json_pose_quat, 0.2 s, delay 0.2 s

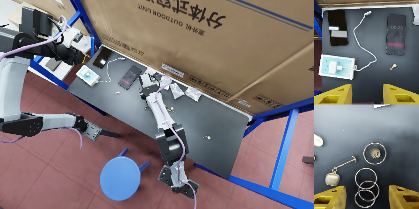R 345 32 47, 26 7 -96, 18 -98 -2, 37. L 281 354 321, 49 1 -87, -2 -100 -2, 25. Camera 108 -114 847, 25 12 -96, 47 -88 1
{"right": {"position": [0.345, 0.032, 0.047], "rotation": [0.021, -0.987, -0.089, -0.133], "gripper": 0.037}, "left": {"position": [0.281, 0.354, 0.321], "rotation": [0.008, -0.967, 0.014, -0.256], "gripper": 0.025}}

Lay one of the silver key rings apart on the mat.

{"right": {"position": [0.345, 0.033, 0.037], "rotation": [0.010, -0.987, -0.086, -0.134]}, "left": {"position": [0.275, 0.349, 0.322], "rotation": [-0.003, -0.967, 0.017, -0.254], "gripper": 0.026}}
